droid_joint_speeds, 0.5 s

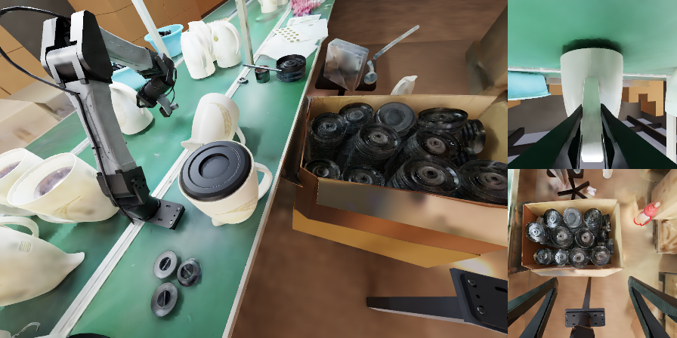R joints -14 77 98 -84 -7 -11, 275 -448 322, 48 0 -88, -1 -100 -1, 98. L joints 18 127 91 -39 -63 105, 384 679 106, -16 89 -43, -98 -19 -3, 24. Camera -87 -17 441, 53 30 -79, 28 -94 -17

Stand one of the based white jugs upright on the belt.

[0.00, 0.00, 0.00, 0.00, 0.00, 0.00, 0.00, 0.00, 0.02, 0.04, -0.05, -0.01, -0.03, 0.86]
